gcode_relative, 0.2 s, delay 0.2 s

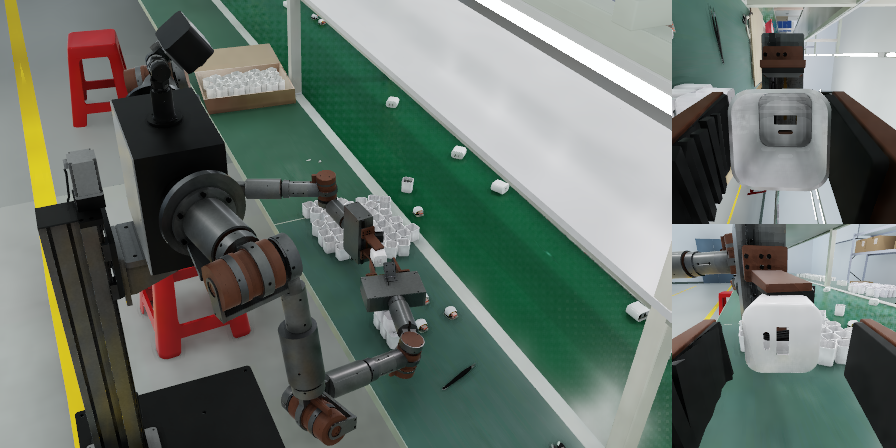R 440 -54 151, 19 98 1, 98 -19 0, 50. L 449 2 149, 11 -99 0, 1 0 100, 35. Camera -241 -1458 1342, 30 77 -56, 93 -37 0

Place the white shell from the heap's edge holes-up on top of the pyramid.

T1 G91 G1 X0.6 Y6.1 Z0.7 A0.2 B0.2 C0.3 S28.9
T2 G91 G1 X-0.2 Y1.2 Z-1.0 A0.2 B-0.1 C-0.1 S29.7
